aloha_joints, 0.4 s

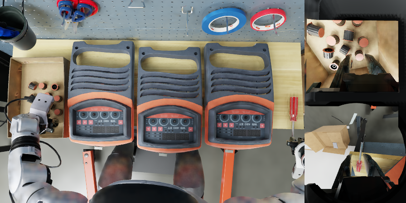R joints -20 -63 77 62 -89 6 -23, 130 -441 31, 32 -22 -92, 4 98 -21, 27. L joints -17 46 -6 43 -9 40 -38, 162 347 20, 8 -3 -100, -22 -97 1, 34. Camera 153 0 855, 10 2 -99, 3 -100 -2
[-0.289, 0.799, -0.110, 0.755, -0.160, 0.690, -0.664, 0.42, -0.348, -1.105, 1.343, 1.085, -1.559, 0.100, -0.399, 0.33]

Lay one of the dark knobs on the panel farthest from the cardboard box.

[-0.296, 0.793, -0.120, 0.771, -0.156, 0.679, -0.668, 0.30, -0.334, -1.181, 1.338, 0.947, -1.542, 0.095, -0.345, 0.35]
